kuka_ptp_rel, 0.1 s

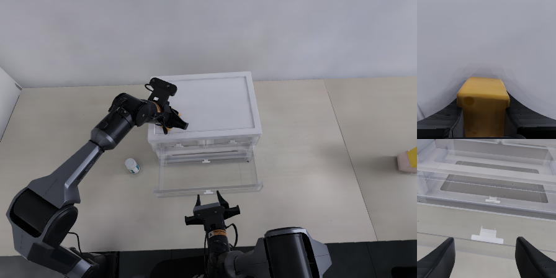R joints 87 104 -29 96 -65 -25, 182 -56 107, 89 11 -43, 14 -99 5, 55. L joints -35 104 -93 1 52 0, 405 48 244, 45 -27 -85, -52 -85 0, 24. Camera -4 -49 888, 45 -2 -89, -4 -100 0

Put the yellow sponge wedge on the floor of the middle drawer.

R: GRIP(55.8)
L: PTP_REL {A1 -0.06, A2 0.02, A3 -1.69, A4 0.03, A5 1.76, A6 -0.07}
L: GRIP(20.4)
